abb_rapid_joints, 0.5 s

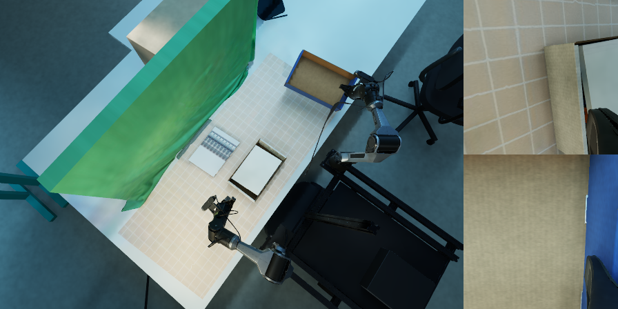R joints -52 82 -60 -7 48 29, 193 -578 167, 18 -39 -90, -97 -23 -10, 8. L joints 10 93 -65 -42 68 34, 336 241 147, 20 -57 -79, -10 -82 57, 0. Camera 319 238 1218, 13 -16 -98, -78 -63 0
T_ROB_R: MoveAbsJ [-52.0,82.4,-60.5,-6.8,48.3,28.9], vmax, fine, tool0;
T_ROB_R: g_MoveTo 8.3;
T_ROB_L: MoveAbsJ [10.5,92.5,-64.9,-42.0,67.9,33.9], vmax, fine, tool0;
T_ROB_L: g_MoveTo 0.0;

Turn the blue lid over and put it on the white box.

T_ROB_R: MoveAbsJ [-42.2,73.7,-56.3,-6.8,51.2,29.4], vmax, fine, tool0;
T_ROB_R: g_MoveTo 0.0;
